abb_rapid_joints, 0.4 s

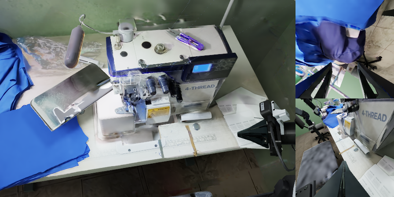R joints -30 77 34 -66 -60 -98, 186 -338 114, 29 83 -47, 89 -42 -19, 0. L joints 29 52 26 -36 -5 109, 183 517 68, 37 30 -88, -90 -13 -42, 61. Camera -16 11 709, 50 -15 -85, -17 -98 8
T_ROB_R: MoveAbsJ [-29.9,76.5,34.0,-65.5,-60.1,-98.1], vmax, fine, tool0;
T_ROB_R: g_MoveTo 0.0;
T_ROB_L: MoveAbsJ [28.6,52.0,25.7,-35.6,-5.0,108.9], vmax, fine, tool0;
T_ROB_L: g_MoveTo 61.0;

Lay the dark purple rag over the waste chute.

T_ROB_L: MoveAbsJ [28.1,48.2,19.4,-33.8,-5.3,108.4], vmax, fine, tool0;
T_ROB_L: g_MoveTo 62.1;
